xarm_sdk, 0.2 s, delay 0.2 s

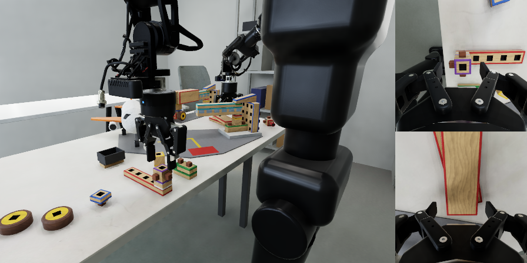R 435 -317 52, 1 0 -100, -54 -84 0, 87. L 229 289 80, 0 0 -100, 100 0 0, 67. Camera -131 587 296, 62 -73 -29, -77 -64 0
right.set_servo_cartesian([435.4, -317.3, 52.3, -179.9, -0.5, -32.7])
right.set_gripper_position(836)
left.set_servo_cartesian([228.9, 288.6, 79.8, 179.9, 0.0, 89.9])
left.set_gripper_position(650)

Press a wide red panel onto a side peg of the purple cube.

right.set_servo_cartesian([434.2, -318.2, 37.8, -180.0, -0.4, -32.6])
right.set_gripper_position(850)
left.set_servo_cartesian([226.6, 287.7, 65.4, 180.1, 0.2, 89.7])
left.set_gripper_position(663)
